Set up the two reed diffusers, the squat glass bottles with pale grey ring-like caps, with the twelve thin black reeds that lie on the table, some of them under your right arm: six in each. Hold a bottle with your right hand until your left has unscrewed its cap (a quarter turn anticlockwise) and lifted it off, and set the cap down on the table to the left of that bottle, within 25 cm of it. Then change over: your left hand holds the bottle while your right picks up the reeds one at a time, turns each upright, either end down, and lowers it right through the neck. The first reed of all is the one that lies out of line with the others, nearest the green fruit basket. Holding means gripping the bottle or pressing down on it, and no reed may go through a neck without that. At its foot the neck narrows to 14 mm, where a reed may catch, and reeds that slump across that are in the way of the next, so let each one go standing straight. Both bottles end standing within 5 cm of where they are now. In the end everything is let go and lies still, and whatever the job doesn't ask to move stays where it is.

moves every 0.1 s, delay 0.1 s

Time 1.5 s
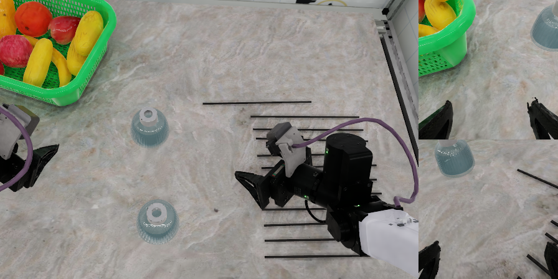C563 R533663320432550554566509575092 L439656321543556571582509443065

R460487474506468510500 L538497476493533500500
R460483475509468512500 L538495474496533497500
R460478475511469513500 L537493472497533495500
R461476475512469514500 L537490472498533494500
R463476474513469514500 L537487471499534493500
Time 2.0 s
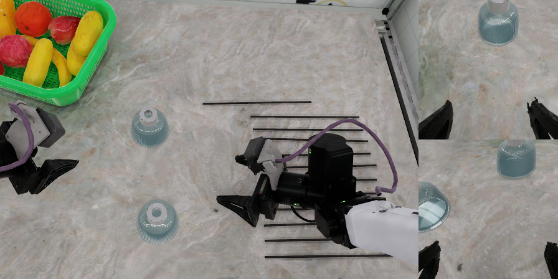C563 R519663308413542525534514593092 L451656316565561546554505416065

R464476474513469515500 L536487470499534493500
R465477472512469515500 L535487467498534492500
R466477471512469515500 L534487465498533492500
R467481473511471514500 L532487463498533491500
R468486475510473514500 L531486462497532491500
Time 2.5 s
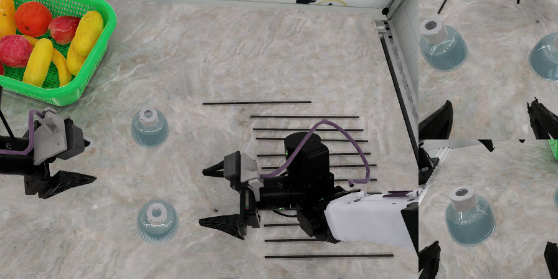C563 R509659299404529500503509600092 L461654310578558521523504403065

R467498480508480511500 L530486462496532491500
R467506485507487508500 L529485462496531491500
R476502492506493507500 L521486469496523492500
R485493499506497506500 L520488469495522492500
R492489505505499505500 L520489470494522493500
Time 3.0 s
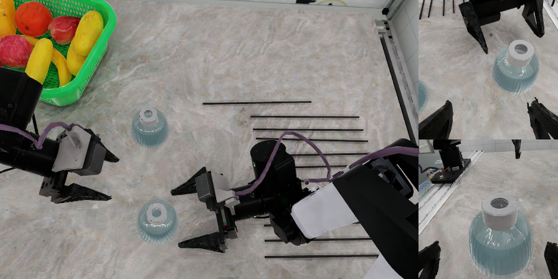C563 R498663291404521482483504598092 L471652302583555492487505401065

R495491504503500503500 L518490474494519493500
R496494502 L516494477494512494500
R496496502 L513496480494506494500
R497496501 L514498482493504495500
R497497501 L513500484493502495500
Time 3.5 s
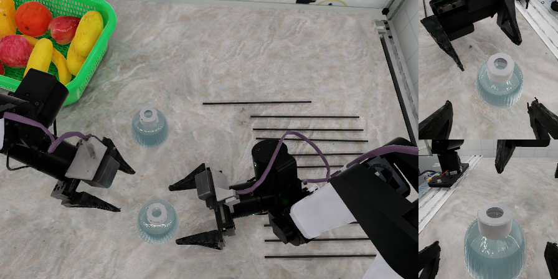C563 R498661292403520483483502599092 L476653298582554479472506404065

R497497501 L512500486493501496500
R497497501 L511500488493500496500
R497497501 L510499489493500496500
R497497501 L510499488493500496500
R497497501 L509499488493500496500
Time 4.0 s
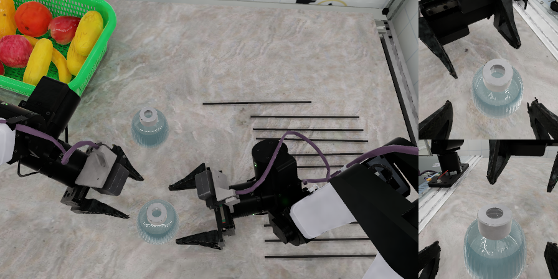C563 R498661292403520483483502599092 L480655297582553478471506404065

R497497501 L507497489493501496500
R497497501 L505495490494501496500
R498498501 L504494491494501496500
L504494490493501496500
L503494489493501497500
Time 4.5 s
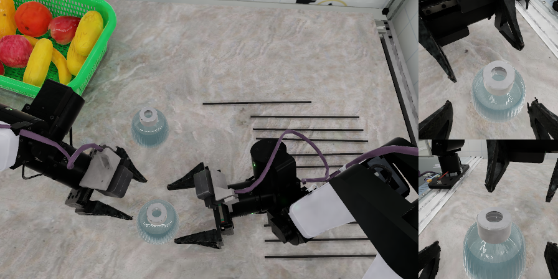C563 R497661292403519483483501598092 L481656297582553479472506404065

L503494489493501497500
L503494489493501497500
L503494489493501497500
L503494489493501497500
L503494489493501497500
L503494489494501497500
L503494489494501496500
L503494489494501496500
L503494489494501497500
L503494489493502497500
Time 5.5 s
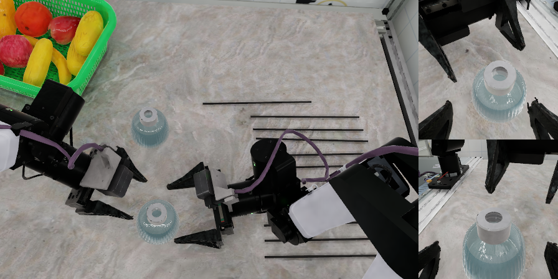C563 R497661292403519483483501598092 L481656297582553479472506404065

L503494489493502497500
R499510501500500502500 L512501487494507497500
R498518501 L519508485493511497500
R499518500500499503500 L519507487494511497500
R494510500502499503500 L519503489496507496500
R490503500503499504500 L519498490498503495500
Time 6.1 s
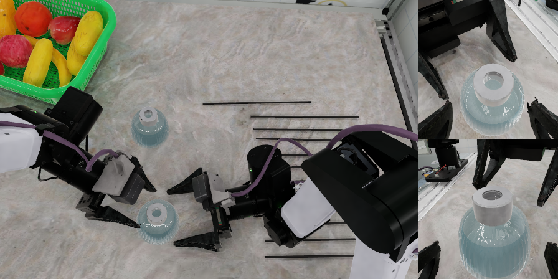C563 R497667292403519483483504598092 L485661294579553471465501406065

R489503499503499504500 L520499490497502495500
R492504500 L515501489495501496500
R493503501 L508500491494500497500
R492501501 L504499491493500498500
R492501500 L502499491493501498500
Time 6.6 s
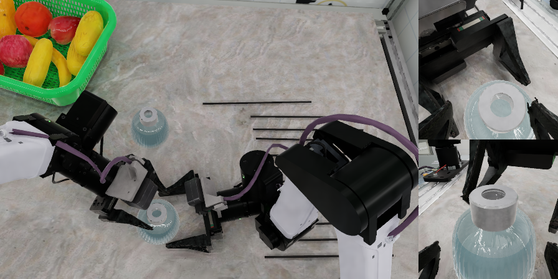C563 R493669291403516481481501598092 L490662294580552472463506407065

R492503499 L501499490493501498500
R493504500 L501499489493501498500
R493504500 L501499489493501498500
R496504501 L501499489493501498500
R498502501 L501499489493502499500
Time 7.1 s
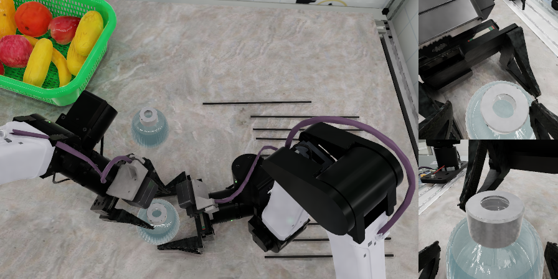C563 R489670290403515481481500598092 L490662294581552472464505407065

R500502501 L501499489493502499500
R501502501 L501499489493502499500
R501502500 L501499490494502498500
R501502500 L501499490494502498500
R501502500 L501499490494502499500
R501502500 L501499489493502499500
R501503500 L501499489493502499500
R501502500 L501499490494501499500
R501502500 L501499490494502498500
R501502500 L501499489494502499500
R501502500 L501499489493502499500
R501502500 L501499489493502499500
R501502500 L501499489493502499500
R501502500 L501499490494502498500
R501502500 L501499490494502498500
R501502500 L501499490494502499500
L501499489493502499500
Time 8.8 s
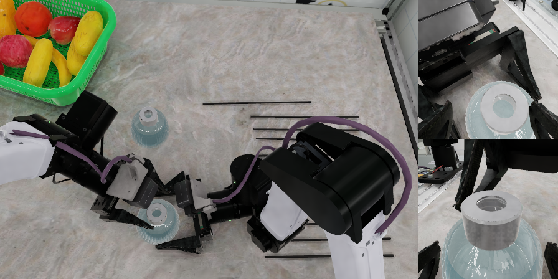C563 R489670291403516482482500598092 L490662294581552472464505407065

L501499489493502499500
L501499490494502499500
L501499490494502498500
L501499490494502498500
L501499490494502499500
L501499489493502499500
L501499489493502499500
L501499490494502499500
L501499490494502498500
L501499490494502498500
L501499490494502499500
L501499489493502499500
L501499489493502499500
L501499490494502499500
L501499490494502498500
R501500499499500500460 L501499490494502498460
R501500499499500500460 L501499490494502499460
R501500498499500500460 L500500490494501500460
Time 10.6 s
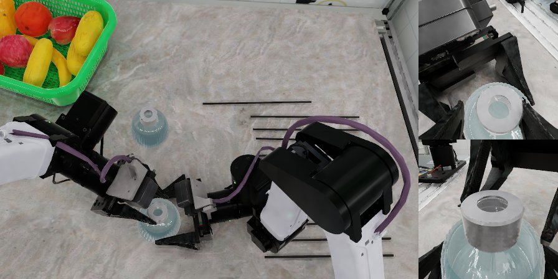C563 R489670292403516484483500599079 L490662293581551471464504407034

R500500496499499500460 L501500493496501499467
R500500496499499500460 L501500493496501499468
R500500496 L501500493496501499468
R500503496 L501500493496494499490
R500506496 L501500494496487499490
R500507496 L501500494497486499490
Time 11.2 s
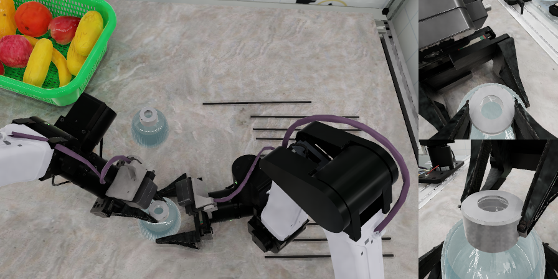C563 R489670292402515484484500599079 L490662293583549475469504405033

R500507496 L502500496496482500490
R500507497 L503500497496478500490
R500507497 L502500497496475501490
R500507497498499498490 L503500498495473500490
R500507498498499497490 L503500500495472500490
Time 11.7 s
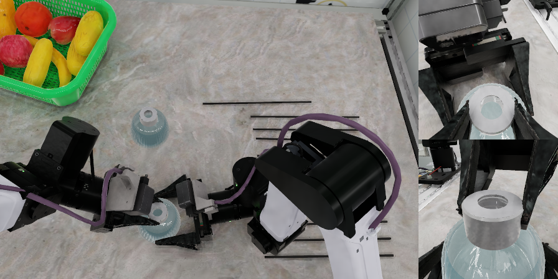C563 R489670291402514483483499598079 L490662292587549498495505400033

R501507499498500497490 L503500501495471500490
R501507499498500497490 L502500501496470500490
R500507499498500497490 L502500502496470499490
R500507499498500497490 L501500502496470499490
R500507499498500497490 L501500503497470498490
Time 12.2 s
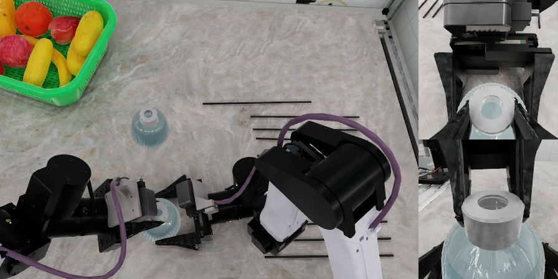C563 R489670291402514483483499598079 L490662291582550529531504405033

R500507499498500497490 L501501503497470498490
R500507499498500497490 L500500503498470498490
R500507498 L499501503498470498490
R499507498 L498501503498470499490
R499507498 L497500503499470499490
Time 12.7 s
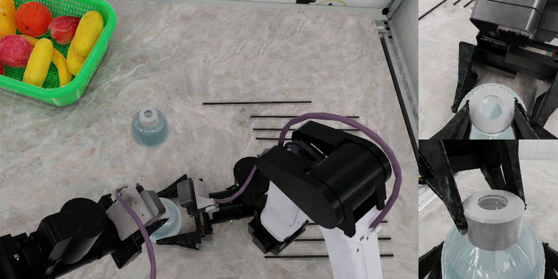C563 R489670291402514483483500599079 L491662291566550556562505422033

R499507498 L497500503498470499490
R499507498 L497500504498470499490
R499507498 L496500504498469499490
R499507498 L496500504499469499490
R499507498 L495501505499469500490
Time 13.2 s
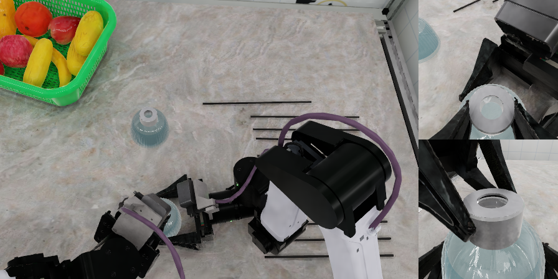C563 R489670291402514483483500599079 L492661290543548576586505449033

R499506497 L496501504499477499490
R499506497 L496502504498486499490
R499507496 L496503503498493500490
R499507496 L497504501498496501490
R499506496 L498504501499497502490
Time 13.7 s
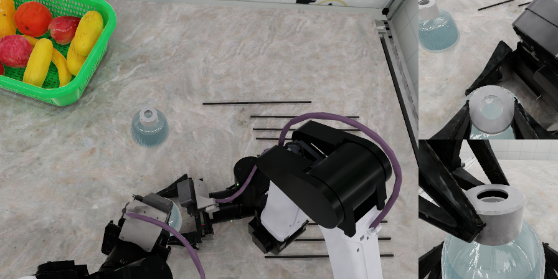C563 R489670291402514483483500599079 L493661291531548582593503463033

R499506497 L498504501499498502490
R499507497 L498504501500498502490
R499506496 L498504501500498502490
R499507496 L498504501500498502490
R499507497 L497504501500498502490
R499506496 L498504501500498502490
R499506496 L497504501500498502490
R499506496 L497504502499498502490
R499507496 L499492502500498498490
R499507497 L500481502501498494490
R499505497 L501473501502498491490
R499505497 L502467501502499489490
